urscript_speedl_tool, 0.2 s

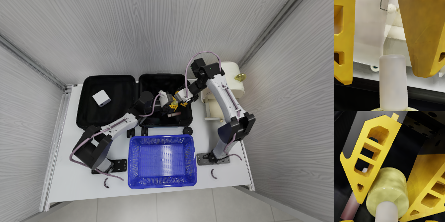R 93 678 270, -59 78 -24, -59 -21 78, 40. L 70 711 259, 95 23 22, 25 -11 -96, 29. Camera 881, 3 96 29, 100 -4 0

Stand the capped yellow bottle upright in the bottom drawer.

speedl(in_tool([0.024, -0.016, -0.008, 0.08, 0.04, -0.03]), a=5) # right
rq_move(146) # right
speedl(in_tool([0.000, 0.000, 0.000, 0.00, 0.00, 0.00]), a=5) # left
rq_move(195) # left
